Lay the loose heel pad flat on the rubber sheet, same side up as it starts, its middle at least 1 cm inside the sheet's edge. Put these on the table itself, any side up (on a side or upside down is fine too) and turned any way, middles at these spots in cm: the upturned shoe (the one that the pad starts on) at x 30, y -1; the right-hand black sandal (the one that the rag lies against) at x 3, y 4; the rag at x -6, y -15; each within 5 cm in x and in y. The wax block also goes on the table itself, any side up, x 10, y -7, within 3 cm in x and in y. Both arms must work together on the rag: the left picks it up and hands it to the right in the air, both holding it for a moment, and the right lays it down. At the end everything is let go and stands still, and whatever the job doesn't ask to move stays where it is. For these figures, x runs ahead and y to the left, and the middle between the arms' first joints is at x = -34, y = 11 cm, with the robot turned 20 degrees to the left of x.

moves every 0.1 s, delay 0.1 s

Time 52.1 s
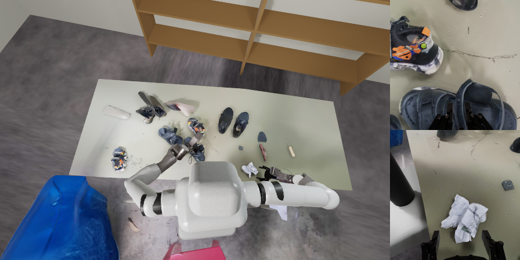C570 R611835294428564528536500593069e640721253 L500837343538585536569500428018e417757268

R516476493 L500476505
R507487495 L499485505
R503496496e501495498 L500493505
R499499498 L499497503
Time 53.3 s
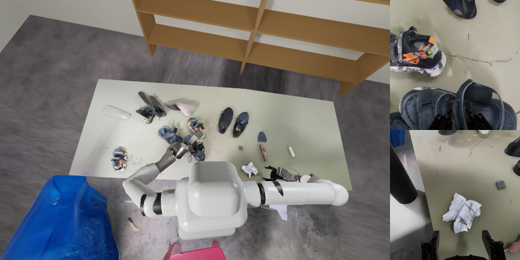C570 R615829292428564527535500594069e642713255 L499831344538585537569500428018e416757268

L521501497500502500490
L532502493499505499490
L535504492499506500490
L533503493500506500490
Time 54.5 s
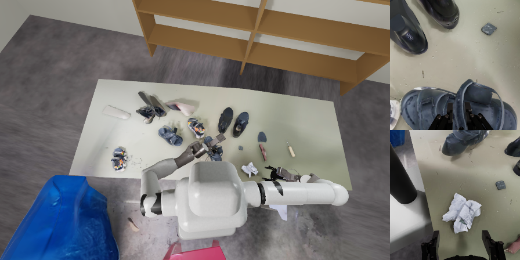C570 R615829292428564527535500594069e642713255 L536834339545585528552500414018e438761280

L528503494500505500490
L526504495500505500490
L528507495500505500490e522495512
L529508493499504500490
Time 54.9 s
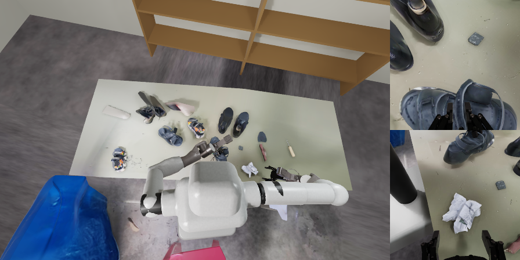C570 R615829292428564527535500594069e642713255 L547835337548585524545500411018e446761284

L525508495
L517511497
L512512496
L505512496
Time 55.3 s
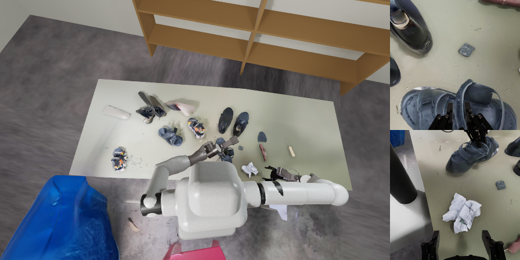C570 R615829292428564527535500594069e642713255 L556838336548585523543500410018e455760286

L502510496
L501506497500501500520
L500503497500501500520
L501502497500501500516
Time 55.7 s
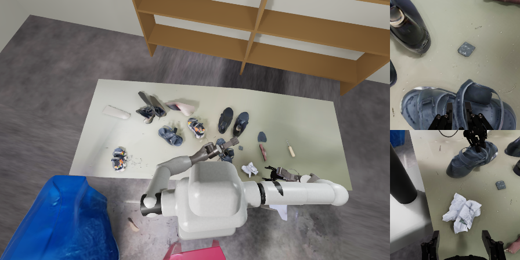C570 R615829292428564527535500594069e642713255 L557841336548585523543500410026e456760286

L500502497
L500502497
L500502497
L499502498
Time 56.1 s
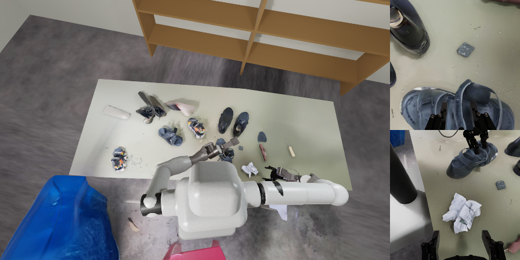C570 R615829292428564527535500594069e642713255 L557841336548584523543500410036e456760286

L499494499
L500487499
L500476501
L500469503
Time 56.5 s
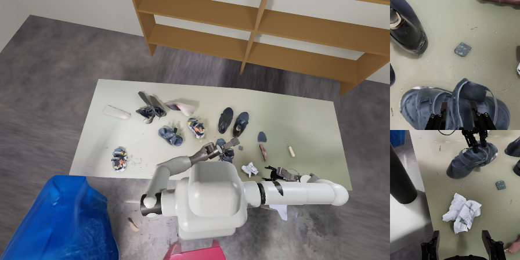C570 R615829292428564527535500594069e642713255 L557837334548585522542500409036e455760286

L500468504
L501470503
L500483502
L500493502e498496505
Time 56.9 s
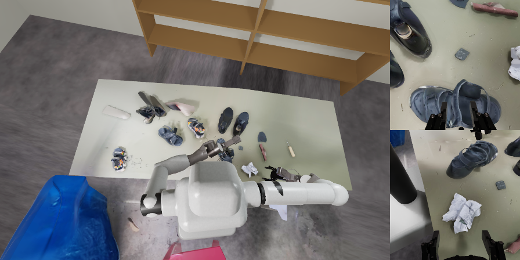C570 R615829292428564527535500594069e642713255 L557827335548585522542500409036e453759287

L498500502e498497504
L499499503
hold
hold
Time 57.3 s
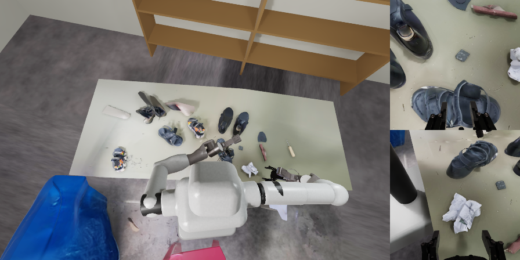C570 R615829292428564527535500594069e642713255 L557826335548585523542500409036e453759288

hold
hold
hold
hold
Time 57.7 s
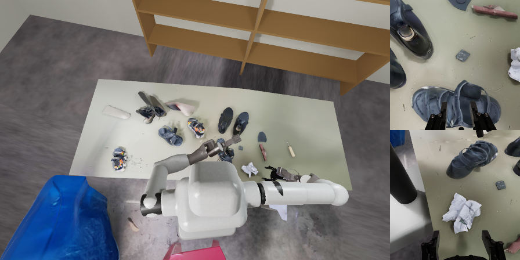C570 R615829292428564527535500594069e642713255 L557826335548585523542500409036e453759288

hold
hold
hold
hold
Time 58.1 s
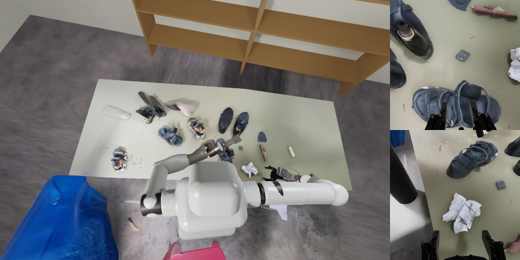C570 R615829292428564527535500594069e642713255 L557826335548585523542500409036e453759288

hold
hold
hold
hold
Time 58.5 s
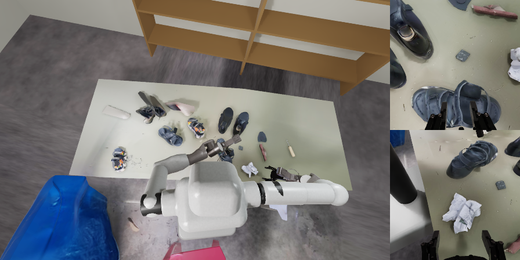C570 R615829292428564527535500594069e642713255 L557826335548585523542500409036e453759288

done
